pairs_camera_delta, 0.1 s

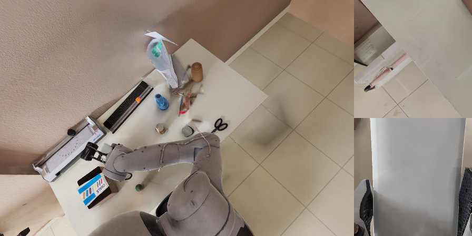R -291 168 790, -43 8 90, 35 -90 25, 64. L -617 415 652, 8 -44 89, 99 -7 -13, 120. Camera 903, -15 -32 -94

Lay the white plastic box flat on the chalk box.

R: position x=-35 y=+31 z=-20 rotation rx=-2.5 ry=-4.8 rz=-12.5 grip=-40 | L: position x=+0 y=+0 z=+0 rotation rx=-0.1 ry=+0.0 rz=+0.0
